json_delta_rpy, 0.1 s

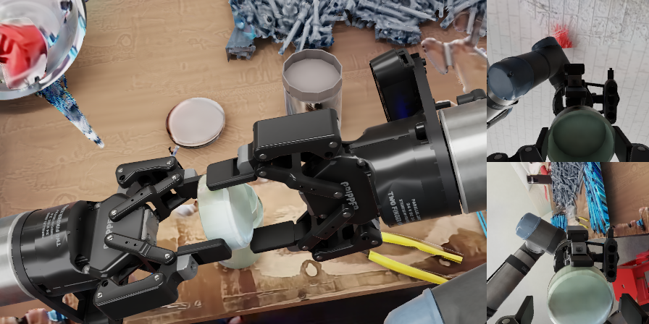R 388 122 309, -24 92 -31, -2 -32 -95, 88. L 389 130 301, 24 -92 29, 97 22 -10, 65. Camera 139 31 743, 56 17 -81, 22 -97 -6

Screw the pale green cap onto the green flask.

{"right": {"grip": 0.54}, "left": {"grip": 0.28}}
